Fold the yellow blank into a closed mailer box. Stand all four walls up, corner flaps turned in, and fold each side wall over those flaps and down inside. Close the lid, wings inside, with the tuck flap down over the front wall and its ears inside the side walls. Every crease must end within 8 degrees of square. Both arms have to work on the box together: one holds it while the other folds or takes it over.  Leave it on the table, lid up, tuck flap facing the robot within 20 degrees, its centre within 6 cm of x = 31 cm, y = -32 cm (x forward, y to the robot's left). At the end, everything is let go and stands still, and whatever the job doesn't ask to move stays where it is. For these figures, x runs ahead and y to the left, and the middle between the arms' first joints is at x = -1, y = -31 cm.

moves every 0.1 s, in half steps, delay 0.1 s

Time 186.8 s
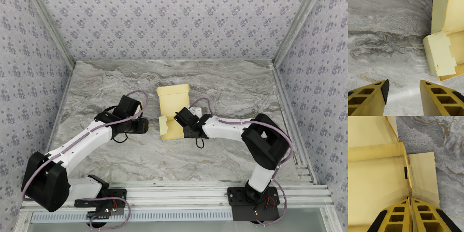C559 R525731370503587549600496501001 L466710364523587544597482485039

R474500503496496508526
R477500503498496507518
R484504502497498505500
R493508498
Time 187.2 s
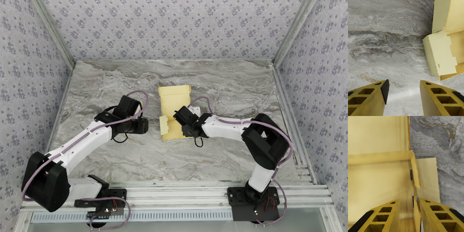C559 R522730371499587549600499503025 L466710364523587544597482485039

R498506497
R499494496
R499486493
R503460478
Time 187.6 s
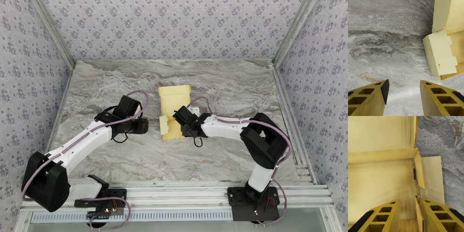C559 R521731371498588547600500503025 L466710364523587544597482485039

R506436462
R509428457
R531428468498496514500
R560442483496490527500
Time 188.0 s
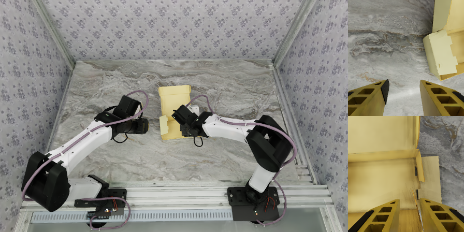C559 R519723368494587548600503505025 L466710364523587544597482485039

R582458494490484536494 L521510501502494506500
R583470505490478542494 L541520500502488512500
R556474516490470546493 L559526504504484515500
R536474520493464549500 L564518513511480517500
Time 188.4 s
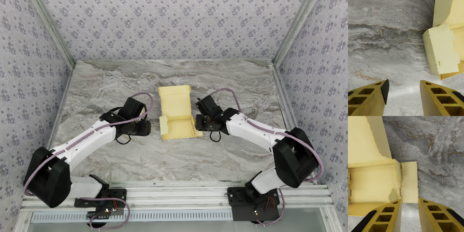C559 R534717371480587544598519505019 L469714361519590540598485486039

R522476528495460552494 L564504529517474515500
R513474533496458557500 L570492539523472513500
R498478542496458557494 L571490541524470511500
R485478555498458558500 L570494537523470513500
